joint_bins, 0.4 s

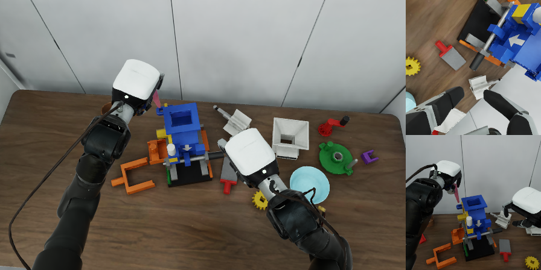R joints -41 -30 15 -46 -55 15 70, 412 -94 257, 38 14 -91, 62 69 37, 23, tips -2 135 180, -6 175 176, -16 123 108, -30 128 112, -51 130 118. L joints -56 17 -12 -15 77 9 -71, 560 109 297, 30 -6 -95, 81 -52 29, 21, tips 45 141 167, 43 179 163, 39 129 100, 54 131 101, 76 130 103. Camera 102 -56 1005, 44 4 -90, 8 -100 0

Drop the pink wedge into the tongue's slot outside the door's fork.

128 128 128 128 128 128 128 78 128 128 128 128 128 128 128 128 128 128 128 128 128 128 128 132 126 126 128 131 129 132 37 128 128 128 128 128 128 128 128 128 128 128 128 128 128 128
